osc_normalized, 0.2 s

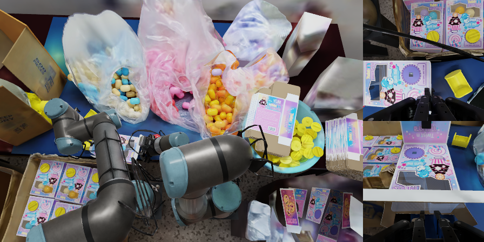R 226 194 28, 10 62 -78, 99 -17 -1, 20. L 253 386 112, -4 -15 -99, 18 97 -15, 2. Camera -103 0 1209, 38 0 -93, 0 -100 0

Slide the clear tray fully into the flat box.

[0.002, 0.012, 0.000, 0.003, -0.002, 0.000, 0.54, 0.000, 0.000, 0.000, 0.000, 0.000, 0.000, 0.97]
